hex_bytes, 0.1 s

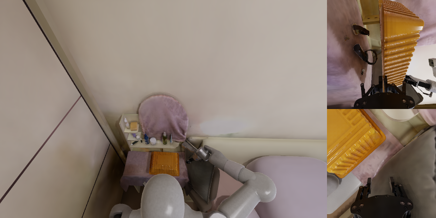R 191 1123 492, -28 93 25, 68 0 74, 43. L -15 1215 389, 40 2 92, 6 -100 0, 3. Camera 1288, -2 71 71, 100 3 0

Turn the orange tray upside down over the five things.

80080080080080080061D7FC7DB8028047F77F9FFF
